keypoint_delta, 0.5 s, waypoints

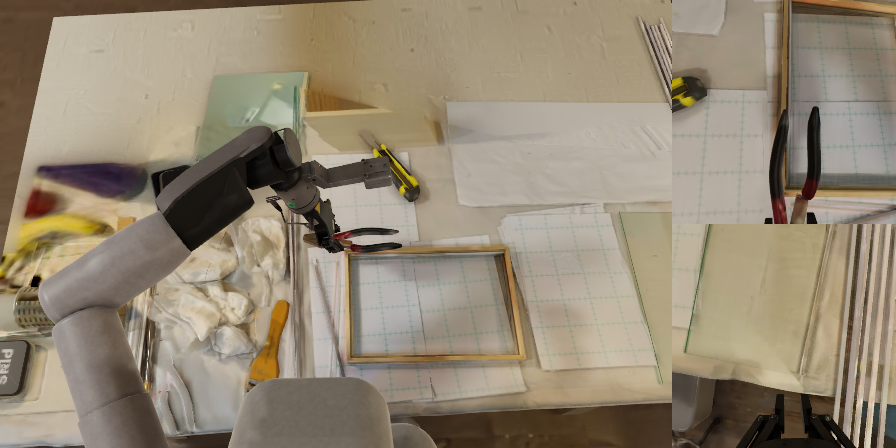R 711 975 162, -14 91 39, 98 9 15, 14. L -14 950 435, 34 94 -7, 8 -10 -99, 33. Camera 1038, -1 90 44, 100 1 0

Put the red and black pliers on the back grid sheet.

R527502431526507494518502489 L506512517466515571466503505
